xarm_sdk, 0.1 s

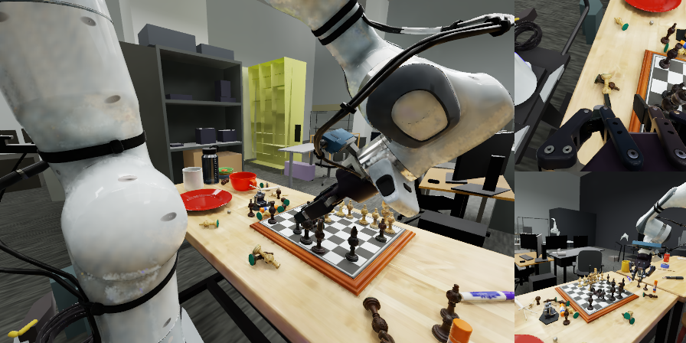R 321 -56 161, -19 70 -69, 97 26 -1, 36. Camera -39 -310 370, 64 73 -25, 75 -66 0
arm.set_servo_cartesian([321.5, -56.1, 161.4, -179.4, -46.6, 104.5])
arm.set_gripper_position(347)

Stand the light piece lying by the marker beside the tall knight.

arm.set_servo_cartesian([310.6, -56.6, 123.1, -180.4, -55.7, 104.8])
arm.set_gripper_position(349)
